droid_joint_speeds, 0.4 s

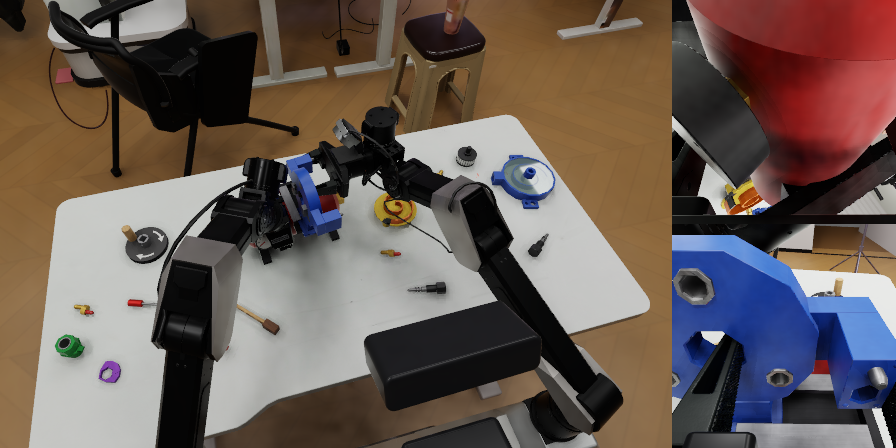R joints 21 157 -130 -24 76 -2, 487 29 173, -12 99 4, 99 12 1, 67. L joints -26 138 -113 31 1 -120, 491 75 55, 50 -19 -84, 86 11 49, 94. Camera -51 109 805, 55 -16 -82, -27 -96 0

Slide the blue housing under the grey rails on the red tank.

[0.00, 0.01, -0.02, 0.00, -0.02, 0.04, 0.72, -0.01, 0.02, -0.02, 0.01, 0.01, -0.01, 0.00]
